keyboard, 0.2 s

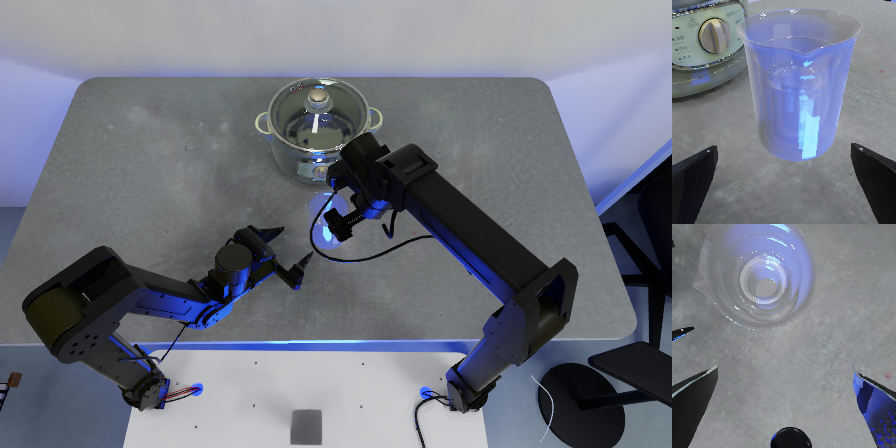R 55 685 395, -17 95 25, 84 0 55, 87. L -83 787 386, 64 34 69, 74 -1 -67, 87. Camera 859, 1 87 48, 100 -1 0

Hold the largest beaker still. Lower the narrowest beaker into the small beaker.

R> d2 r2 s1 L> a7 r2 s5 k1 j1
